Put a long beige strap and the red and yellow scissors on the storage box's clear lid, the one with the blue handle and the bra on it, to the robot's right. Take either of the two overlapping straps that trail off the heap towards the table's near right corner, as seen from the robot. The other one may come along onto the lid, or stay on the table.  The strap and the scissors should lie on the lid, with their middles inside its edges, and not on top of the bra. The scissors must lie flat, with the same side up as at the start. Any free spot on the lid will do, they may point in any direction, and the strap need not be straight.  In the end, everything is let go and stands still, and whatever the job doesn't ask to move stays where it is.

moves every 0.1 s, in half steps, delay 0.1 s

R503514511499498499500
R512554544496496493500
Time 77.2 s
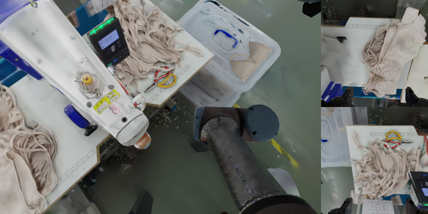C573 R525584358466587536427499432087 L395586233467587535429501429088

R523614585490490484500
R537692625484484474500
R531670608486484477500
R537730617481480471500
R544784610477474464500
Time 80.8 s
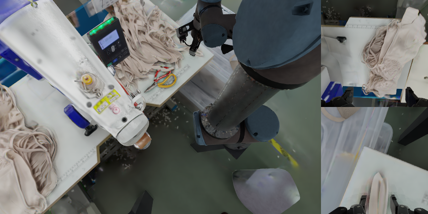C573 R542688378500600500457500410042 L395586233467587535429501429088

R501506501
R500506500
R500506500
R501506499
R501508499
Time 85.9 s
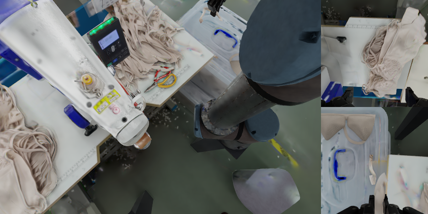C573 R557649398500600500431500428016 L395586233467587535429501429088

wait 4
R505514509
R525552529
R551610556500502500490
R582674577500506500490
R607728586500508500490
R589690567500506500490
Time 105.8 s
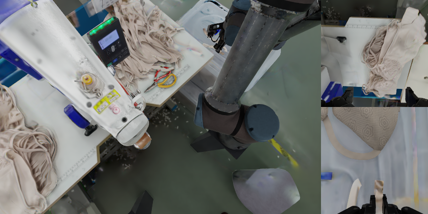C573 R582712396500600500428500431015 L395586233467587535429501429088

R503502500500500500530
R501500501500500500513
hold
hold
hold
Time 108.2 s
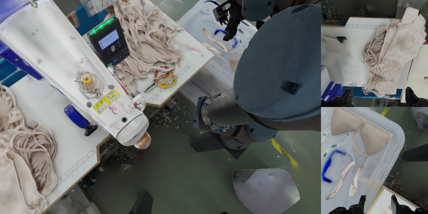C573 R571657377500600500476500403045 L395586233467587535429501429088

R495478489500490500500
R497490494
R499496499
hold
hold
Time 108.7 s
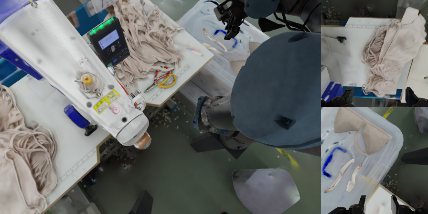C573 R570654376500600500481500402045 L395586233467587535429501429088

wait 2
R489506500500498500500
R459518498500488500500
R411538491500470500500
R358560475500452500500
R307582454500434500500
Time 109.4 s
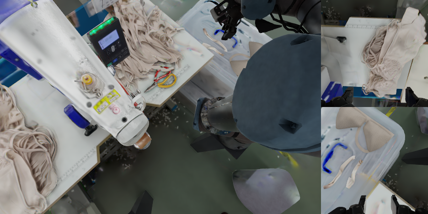C573 R566655376500600500486500401045 L395586233467587535429501429088

R270596427499420499500
R314580432499434499500
R304584408499428499500
R305586382499426499500
R301592358500420500500
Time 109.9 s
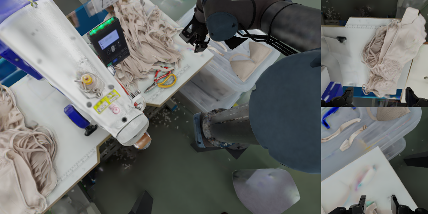C573 R536667368500600500522500402045 L395586233467587535429501429088

R347572380500436500500
R364568375500440500500
R390558384500448500500
R415548402497458500500
R442534428497470500500
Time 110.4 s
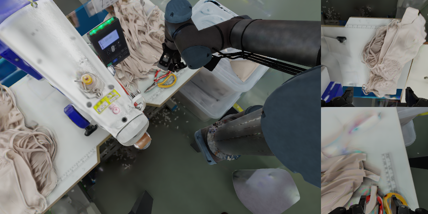C573 R512678350500600501553501415045 L395586233467587535429501429088

R467522454497482500500
R484512474500490500500
R492508486
R496504490
R500504494
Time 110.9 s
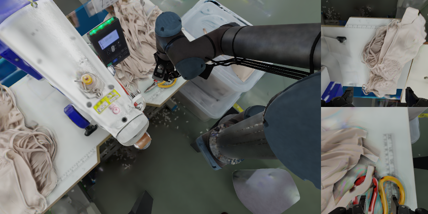C573 R506681343500600500562500421045 L395586233467587535429501429088

hold
hold
hold
hold
hold
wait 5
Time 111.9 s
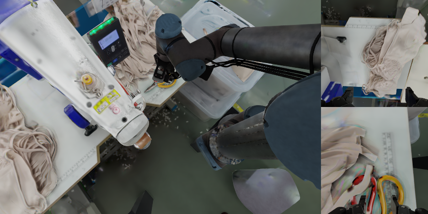C573 R507682342500600500562500421045 L395586233467587535429501429088

R493506498500502500500
R487514498
R487522498
R490528498
R493528498
R496526498
R499524496
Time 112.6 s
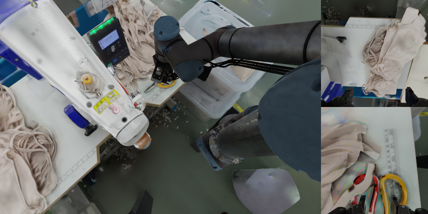C573 R505685342500600500561500421045 L395586233467587535429501429088

R500520497
R500516497
R500512497
R500508497499500499460
R502506496499500499460
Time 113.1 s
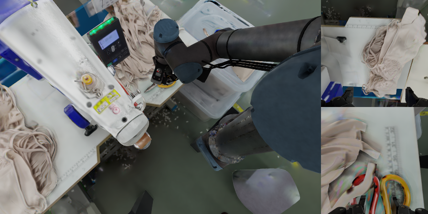C573 R505687342500600500561500421045 L395586233467587535429501429088

R502504496499500499460
R500502497
R501502499500500500463
R501502499500500500465
R501500499500500500465
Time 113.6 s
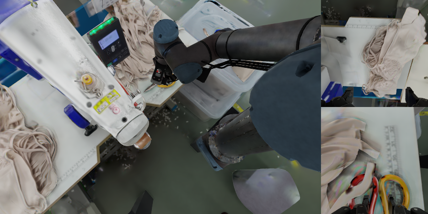C573 R505687342500600500561500421035 L395586233467587535429501429088

R501500499500500500465
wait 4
R499498490
R496496479
R497496467
R494496459
R495496463
R495494460
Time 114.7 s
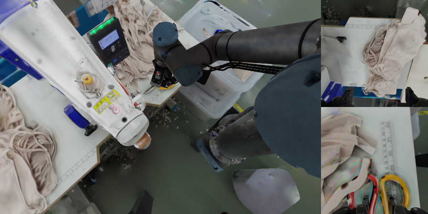C573 R505687339500600500561500421035 L395586233467587535429501429088

R494492459
R495492466
R503448475
R512406483
R537374509500504500490
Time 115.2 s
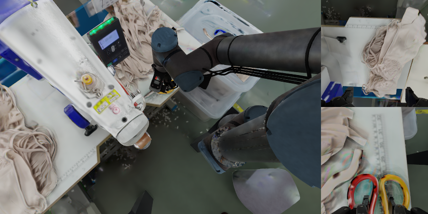C573 R504685333501600500561499421035 L395586233467587535429501429088

R556354535501508501490
R575350556501512501490
R587350569501512501490
R569386555501510501490
R572388558500510500490
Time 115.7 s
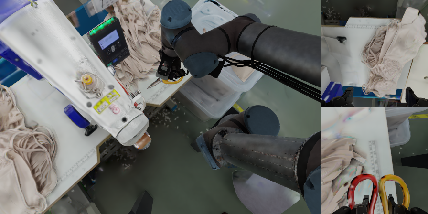C573 R514663339500600500557500418035 L395586233467587535429501429088

R575386561500510500490
R583374570500512500490
R590364577500514500490
R571394560501510501490
R550424541501508501490
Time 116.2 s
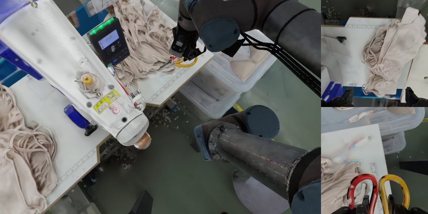C573 R524648348501600499553499415035 L395586233467587535429501429088

R531456523
R514476512
R507486507
R501492504
R500494503
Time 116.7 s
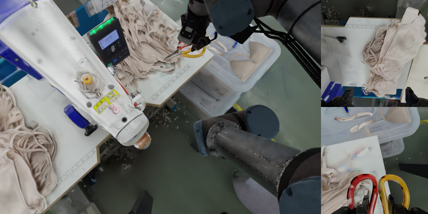C573 R529641352500600500551500414035 L395586233467587535429501429088

hold
hold
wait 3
R500502508
R502504534
R507506574
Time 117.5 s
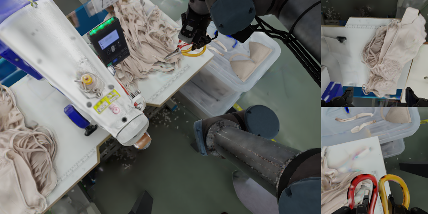C573 R529640353500600500551500414035 L395586233467587535429501429088

R513510623
R524520673
R537538722
R556560762500498500490
R550554712
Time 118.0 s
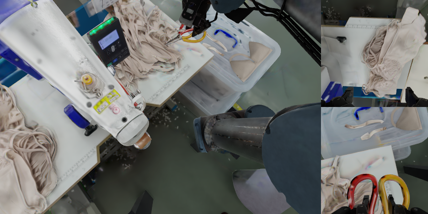C573 R532643376500600500551500414035 L395586233467587535429501429088

R568578731
R589606744
R576590696
R598620716
R620650725
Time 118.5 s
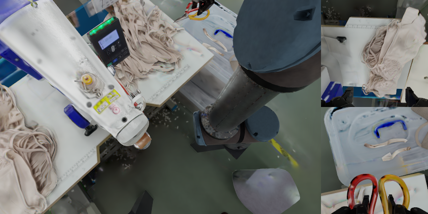C573 R542655410500600500551500414035 L395586233467587535429501429088

R600626678
R620654687
R636676680
R611644640
R624664636
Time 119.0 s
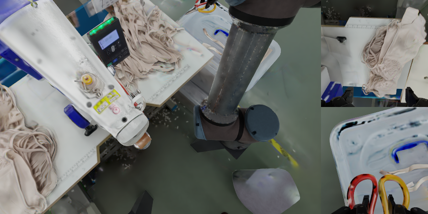C573 R558675437500600500551500414035 L395586233467587535429501429088

R624670622
R626674612500498500490
R617662593
R592628567
R561586541
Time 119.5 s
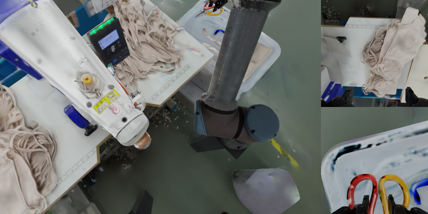C573 R576699455500600500552500415035 L395586233467587535429501429088

R536552524
R520528512
R510516504
R507508502
R503506500
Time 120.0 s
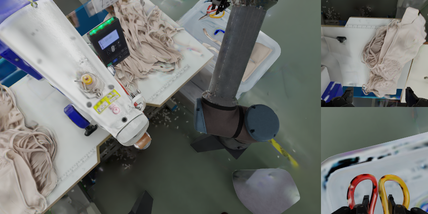C573 R581707459500600500552500415035 L395586233467587535429501429088

R503504500
hold
hold
R500510500
R500520500
R499528499
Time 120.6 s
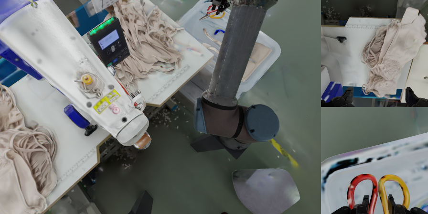C573 R582708459500600500552500415035 L395586233467587535429501429088

R499532499
R499530499
R499526499
R497520497
R497514497
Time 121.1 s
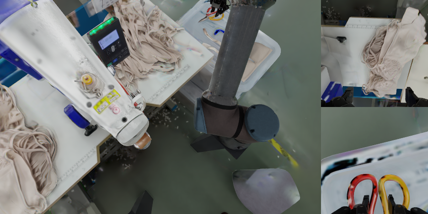C573 R582712459500600500552500415035 L395586233467587535429501429088

R497510497499500499514
R497506497499500499510
R497504497499500499510
R499502499499500499510
R499500499500500500510
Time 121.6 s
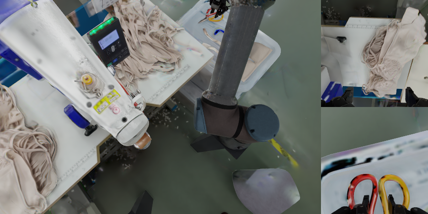C573 R582714459500600500552500415040 L395586233467587535429501429088

hold
hold
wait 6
R501474501
R501454501
R503412500
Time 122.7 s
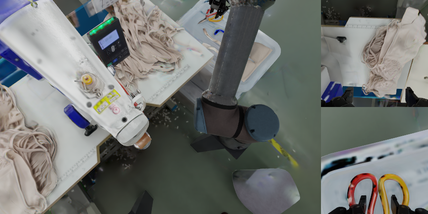C573 R582713459500600500552500415044 L395586233467587535429501429088

R503378500
R501350501500500500540
R501332501500500500540
R501366501500500500540
R501406501500500500540
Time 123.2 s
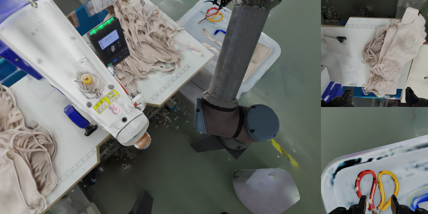C573 R582695459500600500552500415048 L395586233467587535429501429088

R501446501500500500536
R501472501500500500519
R501486501
R501494501
hold
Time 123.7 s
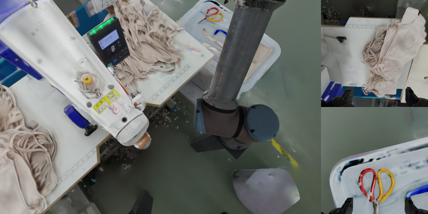C573 R582686459500600500552500415086 L395586233467587535429501429088

hold
R503504500
R503506500
R501506499
R500506500
R499506499
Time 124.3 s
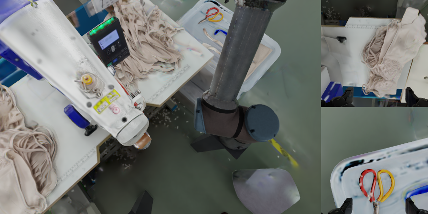C573 R582685459500600500552501415087 L395586233467587535429501429088

R499506499
R500504497
hold
hold
hold
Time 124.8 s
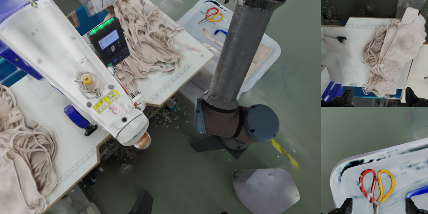C573 R582686459500600500552500415087 L395586233467587535429501429088

hold
hold
hold
hold
hold
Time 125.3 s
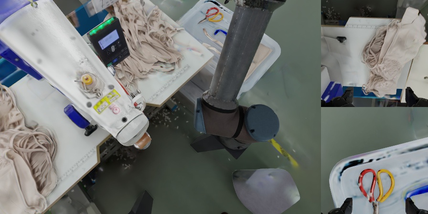C573 R582686459500600500552500415087 L395586233467587535429501429088

hold
hold
hold
hold
hold
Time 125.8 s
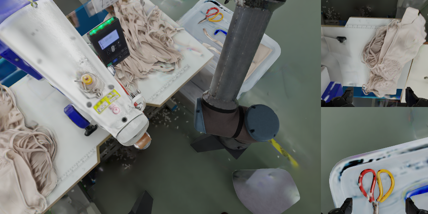C573 R582686459500600500552500415087 L395586233467587535429501429088

done
